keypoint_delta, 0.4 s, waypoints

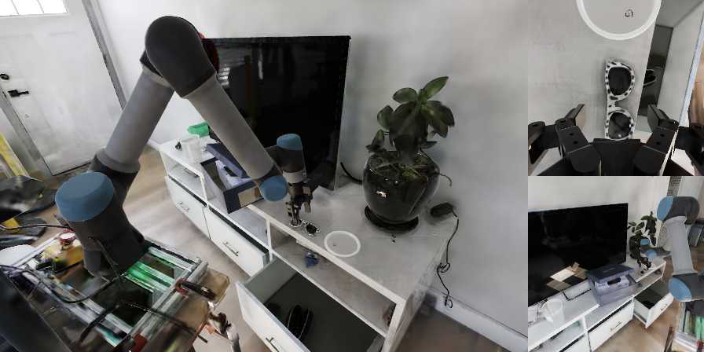R 91 620 720, 13 99 -11, -60 0 -80, 70. Camera 678, -4 52 85, 100 8 0

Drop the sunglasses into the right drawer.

R505537495503499504499499496
